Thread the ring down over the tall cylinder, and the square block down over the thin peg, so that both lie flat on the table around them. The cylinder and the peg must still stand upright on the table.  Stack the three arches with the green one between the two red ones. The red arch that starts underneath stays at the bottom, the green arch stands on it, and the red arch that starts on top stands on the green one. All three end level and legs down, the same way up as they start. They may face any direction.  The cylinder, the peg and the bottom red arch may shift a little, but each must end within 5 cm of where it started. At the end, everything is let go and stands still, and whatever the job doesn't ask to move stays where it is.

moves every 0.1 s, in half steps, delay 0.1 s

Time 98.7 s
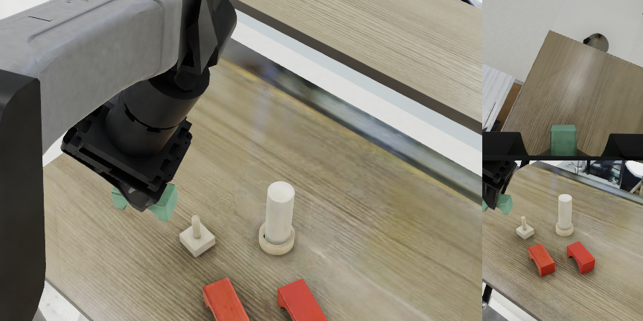C550 R478632350457588519535496594027

R555488459496538502490
R568492450494546503490
R568494448494548503504
R572496451496548502500
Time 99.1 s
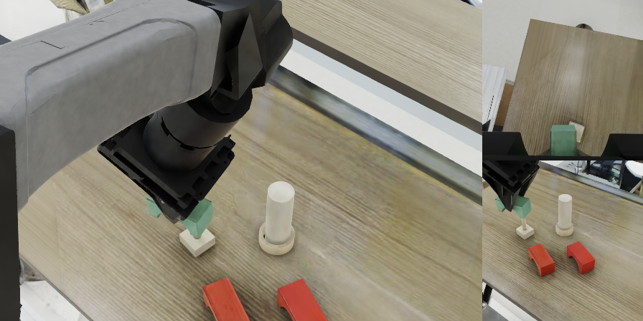C550 R488631345461588528554497584027

R574496453498548502490
R576500455498546502490
R575504457498544502504
R553504469498532502500
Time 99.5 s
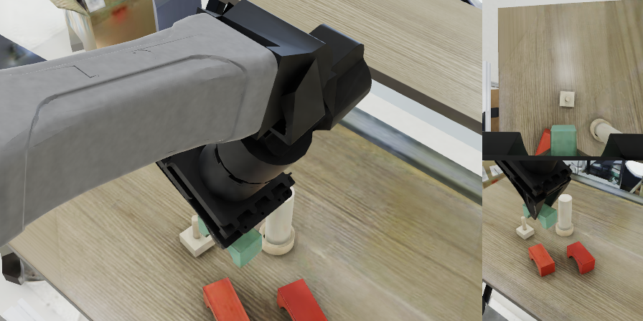C550 R500631337469588536575499567027

R558508473498528502490
R562510472498528502490
R570512472498528500504
R553506483500520500500
